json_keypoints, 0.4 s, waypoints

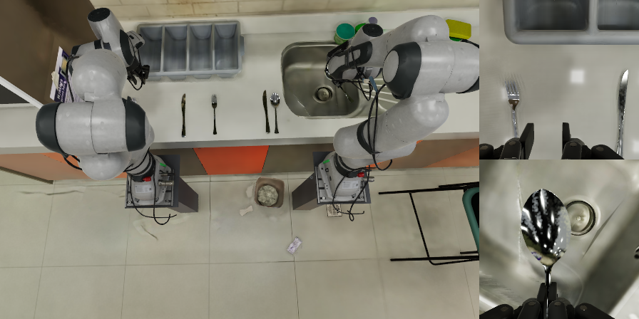R 372 -440 82, -1 0 -100, 55 -84 0, 6. L 343 433 193, -5 0 -100, 1 -100 0, 32. Camera -291 13 1241, 26 1 -96, -2 -100 -1
{"right": {"points": [372.6, -440.0, 202.4, 364.8, -429.3, 82.4, 379.1, -451.3, 82.4]}, "left": {"points": [349.0, 432.9, 313.2, 343.6, 406.7, 193.3, 343.1, 458.9, 193.3]}}

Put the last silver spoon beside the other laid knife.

{"right": {"points": [363.3, -380.1, 202.4, 358.0, -371.3, 82.4, 368.1, -388.9, 82.4]}, "left": {"points": [362.5, 460.2, 323.3, 362.0, 434.4, 203.3, 361.7, 486.5, 203.4]}}
